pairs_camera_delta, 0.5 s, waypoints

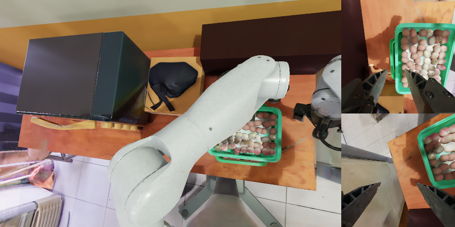R 443 35 530, 47 34 81, -76 -32 57, 81. L 261 -33 623, 29 14 95, -9 99 -12, 40. Camera 855, -30 -13 -95

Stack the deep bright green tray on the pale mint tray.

done
